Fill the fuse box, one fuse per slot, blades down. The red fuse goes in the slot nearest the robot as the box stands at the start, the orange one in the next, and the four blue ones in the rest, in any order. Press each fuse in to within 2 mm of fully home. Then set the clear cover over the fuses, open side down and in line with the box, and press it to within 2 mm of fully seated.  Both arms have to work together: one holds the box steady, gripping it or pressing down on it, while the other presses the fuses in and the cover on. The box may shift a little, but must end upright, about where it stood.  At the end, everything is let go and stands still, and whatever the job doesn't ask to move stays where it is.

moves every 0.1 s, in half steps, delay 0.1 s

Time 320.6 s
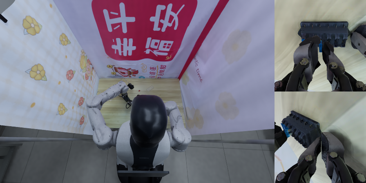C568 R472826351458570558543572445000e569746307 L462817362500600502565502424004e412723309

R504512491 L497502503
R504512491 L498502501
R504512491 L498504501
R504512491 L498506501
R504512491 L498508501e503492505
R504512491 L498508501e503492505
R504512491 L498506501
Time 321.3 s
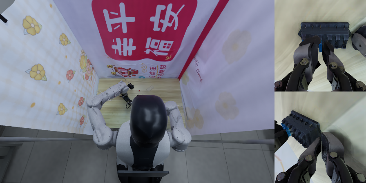C568 R472826351458570558543572445000e569746307 L462817362499600502565502424004e412723309

R504512491 L498504500
R504512491
R504512491
R504512491
R504512491
R504512491
R504512491
R504512491 L502504499
R504512491 L502508499
R504512491 L501512496
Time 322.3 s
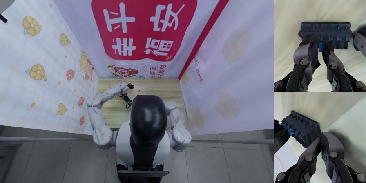C568 R472826351458570558543572445000e569746307 L462818362499600503565503424004e413722309

R504512491 L501514496
R504512491 L500514494
R504512491 L500512492
R504512491 L501512490
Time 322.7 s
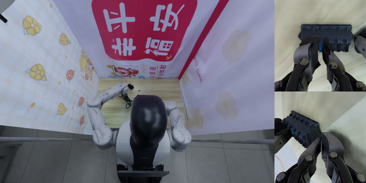C568 R472826351458570558543572445000e569746307 L461820362499600503566503425004e413723309

R504512491 L499514487
R504512491 L499514487
R504512491 L499514489
R504512491 L501506494
